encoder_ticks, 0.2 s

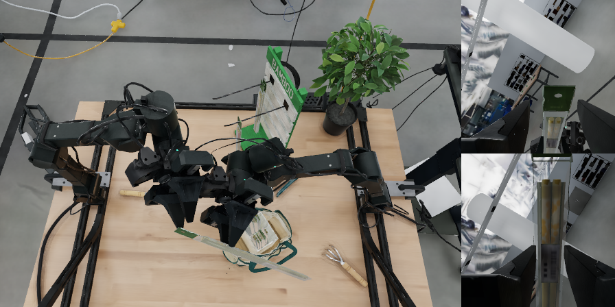R joints 5 119 106 61 -73 109, -204 3 450, -97 11 22, -14 50 -86, 21. L joints -1 93 105 -14 72 60, -175 82 495, -96 -28 -1, -14 51 -85, 36. Camera -292 1 1032, 42 1 -91, 3 -100 0
2104,3405,3258,2745,1216,3285,21,2034,3111,3246,1889,2866,2729,36

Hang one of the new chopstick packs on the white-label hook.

2104,3405,3259,2745,1216,3285,9,2004,3114,3222,1939,2843,2721,33
